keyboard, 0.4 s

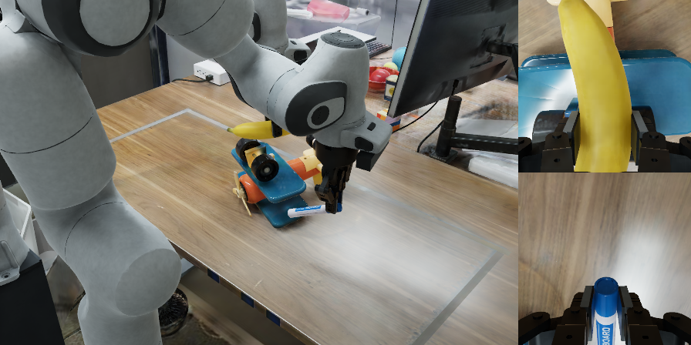R 142 607 854, 4 99 11, -50 12 -86, 16. L 32 586 1121, 8 99 7, 36 3 -93, 33. Camera 800, 0 54 84, 100 0 0

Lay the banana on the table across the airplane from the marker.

R> d11 f2 w14 k3 q3 l7 x16 L> a28 w36 q4 x33
